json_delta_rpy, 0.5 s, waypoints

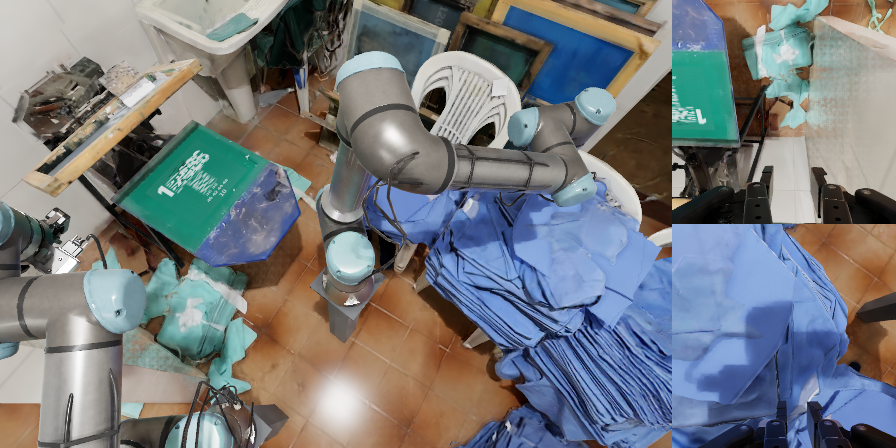R -248 -730 180, 0 0 -100, 75 66 0, 20. L 414 148 428, 47 5 -88, -10 99 0, 34. Camera -167 22 1081, 26 -33 -91, -79 -61 0

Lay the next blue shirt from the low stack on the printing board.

{"right": {"position": {"x": 218.5, "y": 68.5, "z": -60.9}, "rotation": {"roll": 0.0, "pitch": 0.0, "yaw": 29.7}, "grip": 0.34}, "left": {"position": {"x": -0.1, "y": -0.1, "z": 0.2}, "rotation": {"roll": 0.1, "pitch": 0.0, "yaw": 0.0}, "grip": 0.38}}
